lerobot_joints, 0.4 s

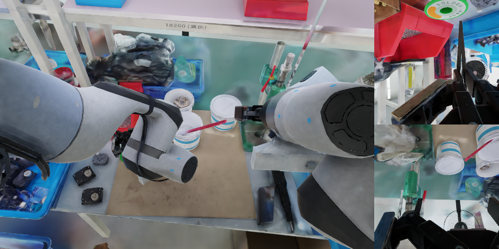R joints 41 -46 -21 -157 -56 144 60, 442 -182 386, 68 -1 -73, 1 100 0, 88. L joints -6 13 -25 -139 87 108 -145, 519 240 173, 57 73 -39, -77 63 5, 13. Camera 53 -11 811, 63 2 -77, 3 -100 0
{"right_j1.pos": 40.8, "right_j2.pos": -46.1, "right_j3.pos": -21.0, "right_j4.pos": -157.3, "right_j5.pos": -56.5, "right_j6.pos": 143.8, "right_j7.pos": 59.8, "right_grip.pos": 100, "left_j1.pos": -6.3, "left_j2.pos": 13.0, "left_j3.pos": -25.5, "left_j4.pos": -138.6, "left_j5.pos": 87.2, "left_j6.pos": 108.0, "left_j7.pos": -145.2, "left_grip.pos": 15}

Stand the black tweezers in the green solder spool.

{"right_j1.pos": 40.8, "right_j2.pos": -46.1, "right_j3.pos": -21.0, "right_j4.pos": -157.3, "right_j5.pos": -56.5, "right_j6.pos": 143.8, "right_j7.pos": 59.8, "right_grip.pos": 100, "left_j1.pos": -6.6, "left_j2.pos": 14.2, "left_j3.pos": -25.5, "left_j4.pos": -137.5, "left_j5.pos": 90.0, "left_j6.pos": 107.5, "left_j7.pos": -147.8, "left_grip.pos": 0}
